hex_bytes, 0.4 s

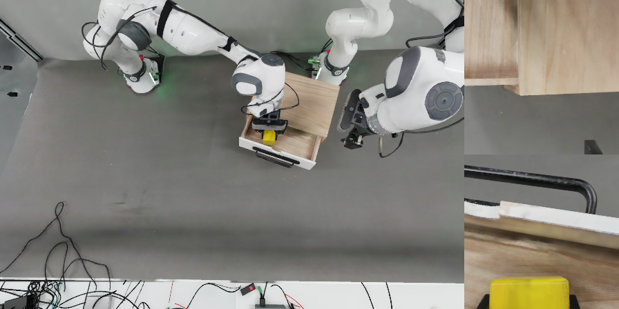R 125 881 402, 5 95 -32, -98 10 16, 52. L 372 706 348, -5 95 32, 33 -28 90, 83. Camera 1040, -4 94 34, 100 4 0

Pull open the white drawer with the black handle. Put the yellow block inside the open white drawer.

8018088048008008003098007FB80080080080000C
